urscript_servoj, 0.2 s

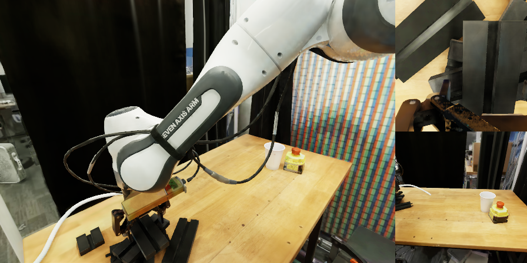R joints 26 32 13 -105 -10 134 39, 511 392 55, -1 -2 -100, -8 100 -2, 84. Camera 85 488 494, 78 -51 -35, -56 -83 -4
servoj([0.4551, 0.5522, 0.2217, -1.8260, -0.1744, 2.3318, 0.6868])
rq_move(1)

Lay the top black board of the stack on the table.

servoj([0.4505, 0.5533, 0.2238, -1.8332, -0.1698, 2.3612, 0.6820])
